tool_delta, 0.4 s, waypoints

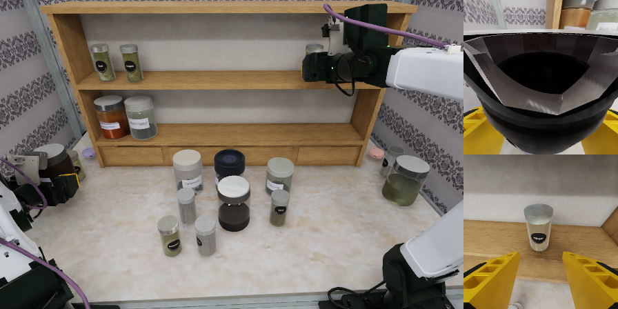R 226 200 672, -9 30 95, 100 -1 9, 62. L -463 450 551, 8 21 97, 100 -2 -8, 78. Camera 530, 0 57 82, 100 0 0

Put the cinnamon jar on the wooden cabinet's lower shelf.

R500500500500500500501 L550640508545491495460
